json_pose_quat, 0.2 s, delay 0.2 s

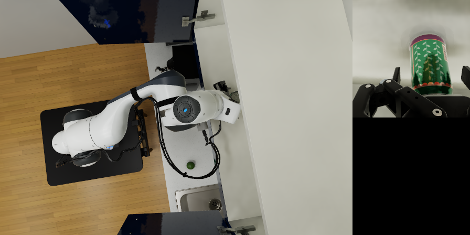R 736 59 701, 61 11 -79, -18 98 0, 87. Camera 492 -24 1394, 1 7 -100, 99 -16 0
{"arm": {"position": [0.736, 0.059, 0.701], "rotation": [0.325, -0.084, 0.941, 0.031], "gripper": 0.087}}

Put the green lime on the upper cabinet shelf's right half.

{"arm": {"position": [0.645, 0.042, 0.706], "rotation": [0.323, -0.085, 0.942, 0.030]}}
